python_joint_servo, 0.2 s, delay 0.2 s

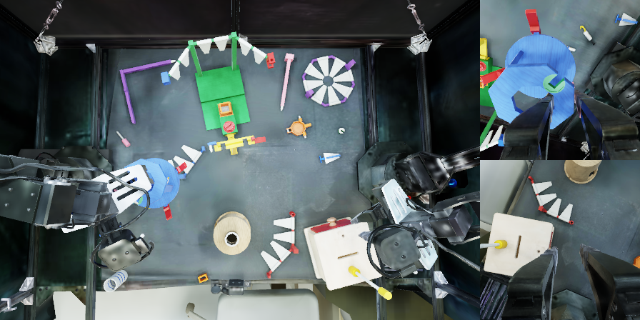R joints 26 -42 28 0 71 1, -109 -246 300, -23 48 -85, 90 44 0, 24. L joints -9 -16 1 0 105 53, -28 213 315, 0 0 -100, -46 89 0, 21. Camera -20 6 857, 9 -2 -100, -1 -100 2
right.servo_j([0.451, -0.730, 0.491, -0.008, 1.241, 0.022])
right.gripper.move(0.024)
left.servo_j([-0.153, -0.271, 0.019, 0.008, 1.828, 0.924])
left.gripper.move(0.021)

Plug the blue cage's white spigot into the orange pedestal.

left.servo_j([0.049, -0.204, -0.061, 0.010, 1.834, 1.443])
left.gripper.move(0.000)
